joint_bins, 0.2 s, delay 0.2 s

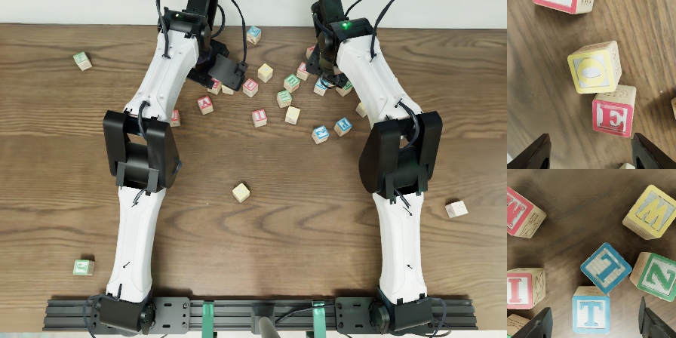R joints 12 146 134 -60 14 41, 564 -171 69, 34 -17 -92, -50 -86 -2, 52. L joints -12 151 143 -64 4 104, 563 121 66, 29 -13 -95, -85 42 -32, 51. Camera 62 34 787, 32 -2 -95, 0 -100 2

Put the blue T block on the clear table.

130 130 129 129 129 129 131 129 130 124 134 128 128 129
